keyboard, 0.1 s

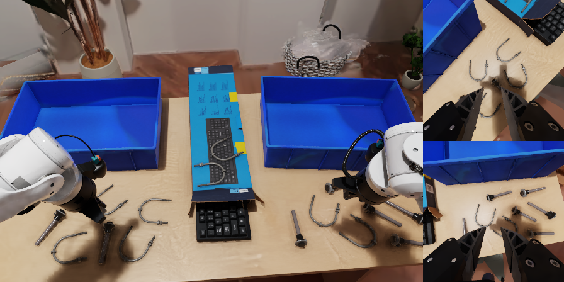R 317 672 365, 2 96 27, 99 1 -12, 31. L -252 670 350, 9 97 24, 72 10 -69, 30. Camera 796, 0 78 62, 100 0 0

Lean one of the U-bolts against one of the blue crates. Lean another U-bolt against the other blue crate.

R> f5 w1 i1 e1 x14 L> d7 f7 w2 k1 e3 x13
